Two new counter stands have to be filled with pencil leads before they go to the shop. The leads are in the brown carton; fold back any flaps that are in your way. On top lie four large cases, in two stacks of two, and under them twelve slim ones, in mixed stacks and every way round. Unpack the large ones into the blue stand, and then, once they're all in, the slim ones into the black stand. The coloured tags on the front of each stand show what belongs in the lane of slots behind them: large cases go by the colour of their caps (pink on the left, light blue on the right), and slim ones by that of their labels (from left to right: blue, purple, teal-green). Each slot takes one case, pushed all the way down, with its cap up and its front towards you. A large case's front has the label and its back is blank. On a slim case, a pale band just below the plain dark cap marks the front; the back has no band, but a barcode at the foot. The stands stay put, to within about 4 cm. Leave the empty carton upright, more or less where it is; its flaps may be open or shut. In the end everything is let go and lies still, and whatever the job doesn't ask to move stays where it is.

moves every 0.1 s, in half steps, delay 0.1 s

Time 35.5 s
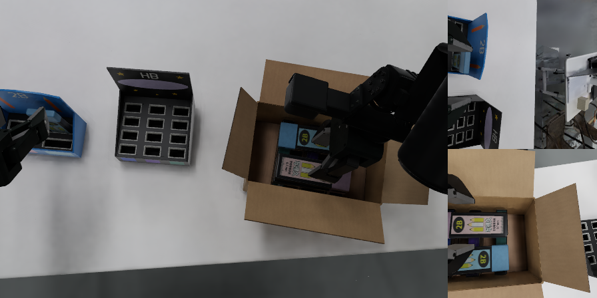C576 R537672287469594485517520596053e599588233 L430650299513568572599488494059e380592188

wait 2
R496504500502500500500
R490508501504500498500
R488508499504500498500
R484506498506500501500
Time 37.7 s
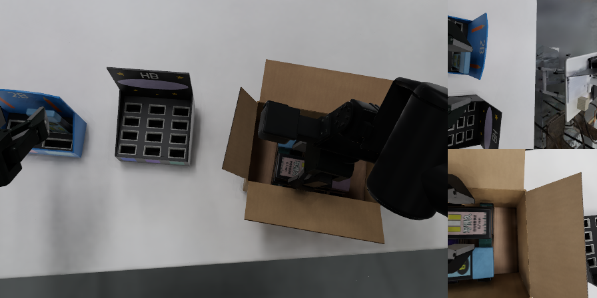C576 R531683287472596497518508598053e596594232 L430650299513568572599488494059e380592188

R498514498
R498514500506500499500
R498514500510500499500
R499510494
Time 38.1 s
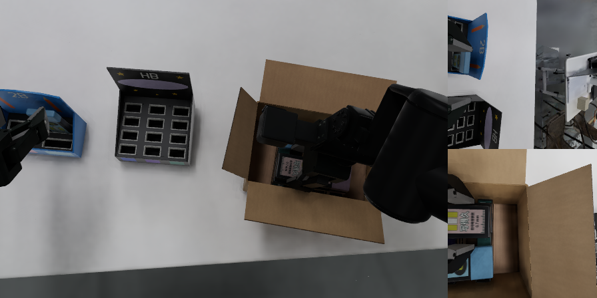C576 R531686286472596501517504598053e596596232 L430650299513568572599488494059e380592188

R500502498502500500479
R498498502502500500479
R498498502500500500486
R498498502500500500487
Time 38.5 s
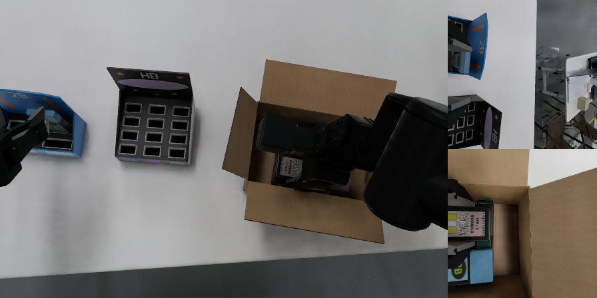C576 R531686286472596501517504598045e597596231 L430650299513568572599488494059e380592187

R498498502500500500487
R498498502500500500487
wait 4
R502468504 L514494498504498486500
R501440506 L527486495507496475500
R499452508 L519494492504498484500
R499452506 L515498492502500486500
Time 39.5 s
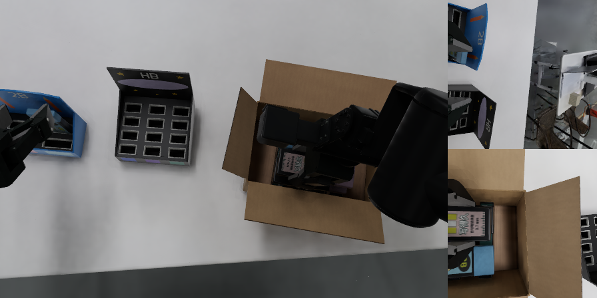C576 R531679287472596502517503598045e598592232 L433648298519564575597477495059e379591186

R502440500 L519492494504498480500
R499424508 L521492494504496480500
R495424509503506508490 L527490491505498476500
R493424511504510515490 L531486492508498471500
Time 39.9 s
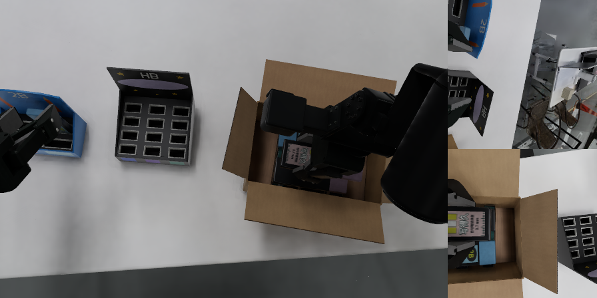C576 R530666288470596502519504598045e600588232 L438645298527557578592462495059e379591184

R497452508503506508490 L519494492504498482500
R491466505502510514490 L519496490502498482500
R484466502503518527490 L527486493507496473500
R485462506504522531490e535536464 L533488490508496469500
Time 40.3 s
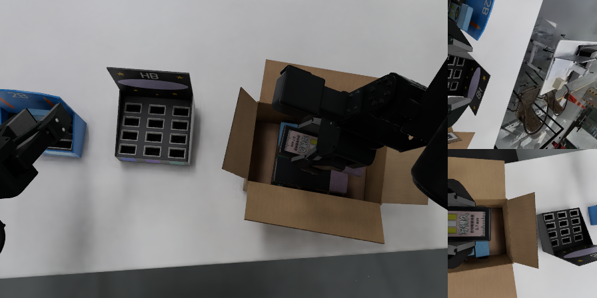C576 R528656290459591508528505596045e605588229 L443642297535547581585447495059e378591182

R483464504504522531490 L536490488506496468500
R482466502504522533490 L536490488506496468500
R483464504504522533490 L536488488506496468500
R485464504504522531490 L536490488506498468500
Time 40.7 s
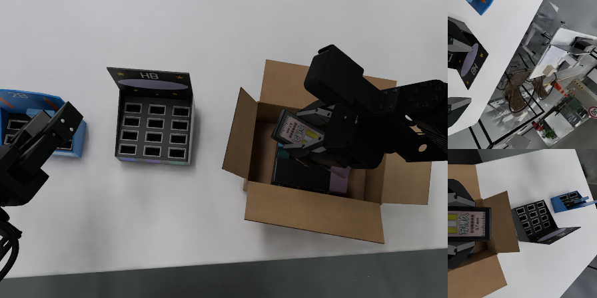C576 R525648291442579519542509590045e611594222 L450638295541534585570429494059e379595180

R483462504504522531490 L536488488508498469500
R483464504504522531490 L534490488506496468500
R485464504504522531490 L536490488506496468500
R486466502504520531490 L536488488506496468500
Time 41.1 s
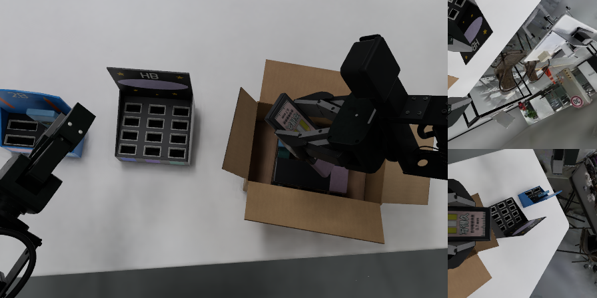C576 R521639293430563533553516583045e615599215 L456634294545518587552415490059e382601179

R486466502504520531490 L536490488506496468500
R486466502504522531490 L536488488508496469500
R486466502504522531490 L536488488506496466500
R484466500504522531490 L535488490506498466500
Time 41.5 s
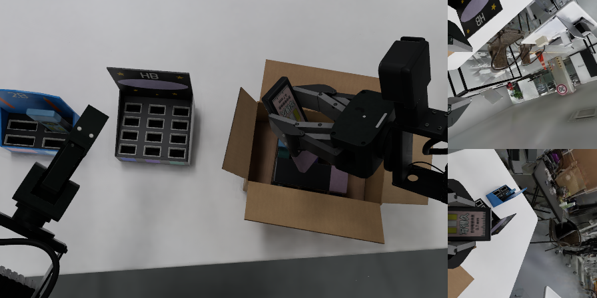C576 R518630295424545547561526575045e618605209 L463630292545502589532406486059e386610178

R484466500502522530490 L535488490508498469500
R484466500502520530490 L533490492506496468500
R482464502504520531490 L531492492506496468500
R480464500504520533490e479550471 L531490490506496468500
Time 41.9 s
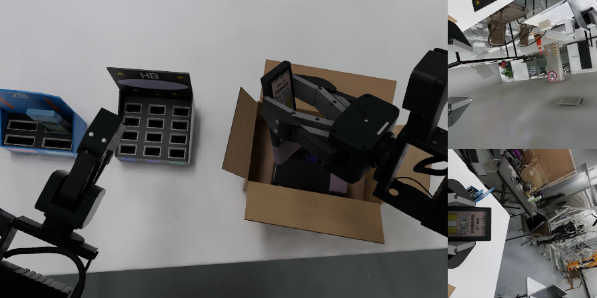C576 R515622297425526561566537565045e617612203 L470626291542486590509402480059e393620176

R480466500504520533490e471554472 L531490490506494468500
R482466500502522532490 L533488492506496468500
R482464500502520530490 L533490492506496468500
R482462502504520531490 L531490492506496468500
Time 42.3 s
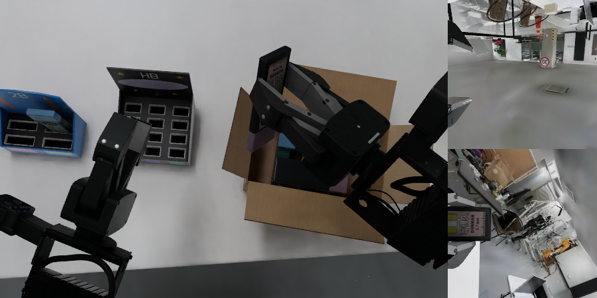C576 R512614298432507573566550556045e610621198 L476622289534472590488404475059e403629175

R482462502504522533490 L533492490506496468500
R480462500504520533490 L533490492508496469500
R480464500504520533490 L533490492506496468500
R486482498502512520490 L521496494502498482500
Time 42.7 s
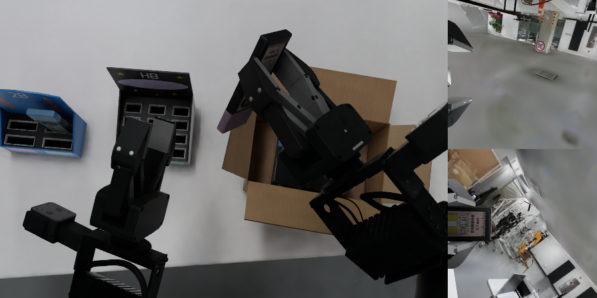C576 R509605300445489583561562549045e601630196 L482618287523460589467411468059e413637174

R486490498500508516490 L519498496502498484500
R491480505502514518490 L519494496504498480500
R486480500500512520490 L523494495504498480500
R490492499499506512490 L513500495501498490500
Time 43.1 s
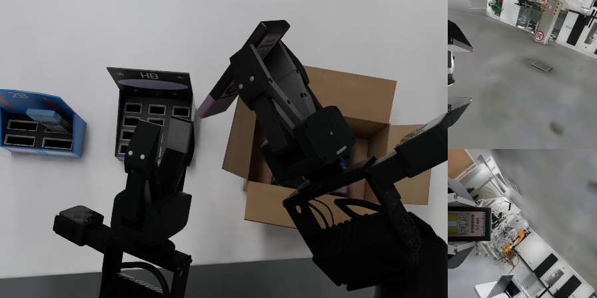C576 R507601300454482587557569545045e592636195 L486616287516454587456417465059e421641174

R494494499501506508490 L512502497499500492500
R496492502501508510490 L512500497501500490500
R492492501501506512490 L515498496503498488500
R492490501501506512490 L515498496501498488500
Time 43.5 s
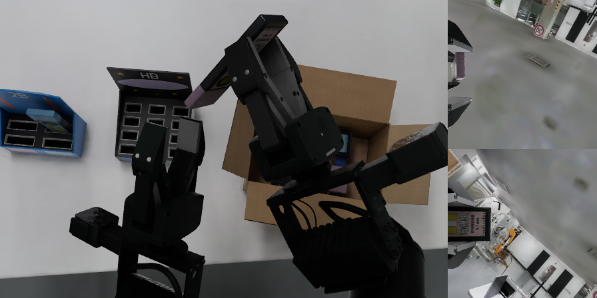C576 R506598301460478589554572543045e586638194 L488615286512452587451421463059e425642173

R492490499501508512490 L515498496501500490500
R492492499501506510490 L512500497501500492500
R494500499 L508504499
L506502499
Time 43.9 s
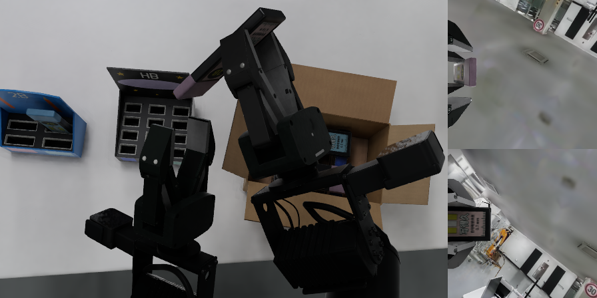C576 R505596301465475590552575541045e581640194 L489614286509451587447424462059e429643174

L502502498
L502502498
L502502498
L502502498
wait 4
L504492517
L506482533
L505476543
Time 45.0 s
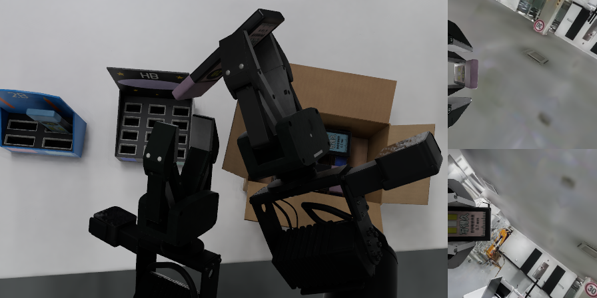C576 R505597301465475590551575541045e581640194 L491613288509451587447424463059e430644176

L503476545
Re509494509 L501484528502500500473
Re509494509 L497494512502500500473
L498500504500500500481
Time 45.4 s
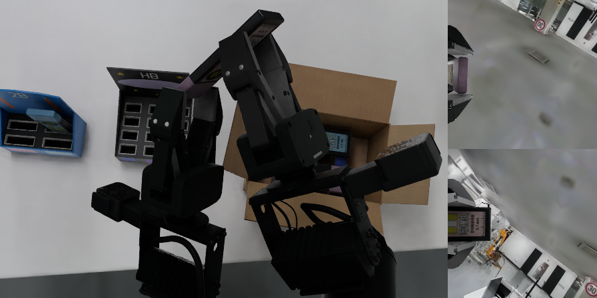C576 R505597301465475590551575541045e581639194 L492610294509450586446425462045e432644180

L498502502500500500487
L498502502500500500487
L498502504500500500487
R500498500500500500515 L498502502
R500498500500500500515 L496500502
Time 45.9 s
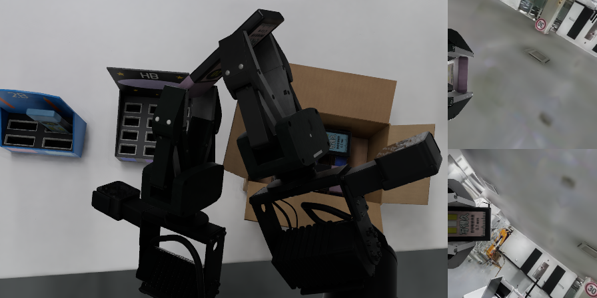C576 R505597301465475590551575541047e582639195 L492610294510450586446425462045e432644180

R500500498500500500512
R500500498
hold
hold
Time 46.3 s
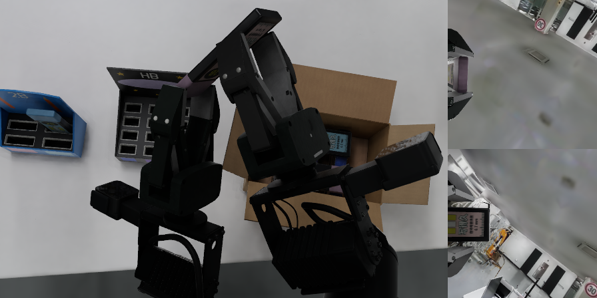C576 R505596301465475590551575541059e583639193 L491610294509450586446425462045e432644180

hold
R511508473
R521516446
R524524434
R521532460498492486495 L482506500496502518490
R518538488495486473495 L462514499492504533490e419472502
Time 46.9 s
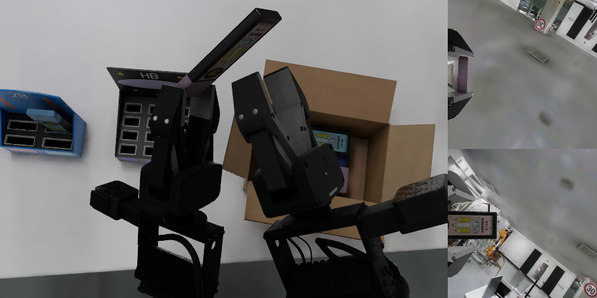C576 R509601291461477589553574542058e591638188 L490611294513452587450421464045e428642180

R520532504498486468500 L448512498494502537490e405464501
R520526504500484468500 L454508497494504537490
R520528504500484470500 L456510497492506537490
R520528504500484470500 L452510498492504537490
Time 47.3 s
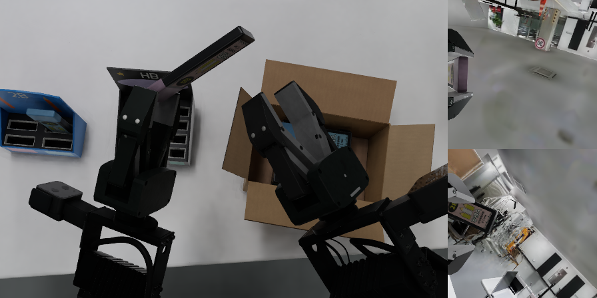C576 R512609291447489584563562547055e605630189 L480615294527464589473408472045e410634180

R520528504500484468500 L452510498494504537490
R522526505500484468500 L452512498492504535490
R520526504500484468500 L452512498492504537490
R519528506500484468500e531462512 L454510499492506537490
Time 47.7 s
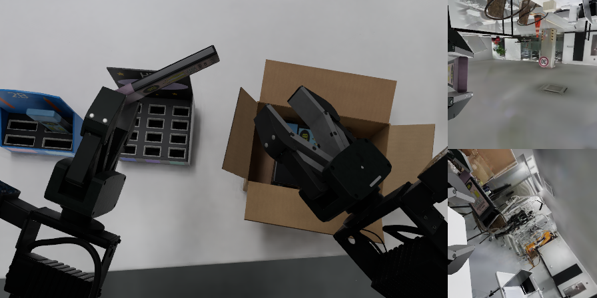C576 R515616291436504577569548555055e615621191 L470618294538480590498402479045e395621179

R521530509500486470500e525464513 L452510498494506537490
R523530509500486470500 L452512498492504537490
R521532507498484468500 L452514498492504537490
R519532506498484468500 L452512498492506537490
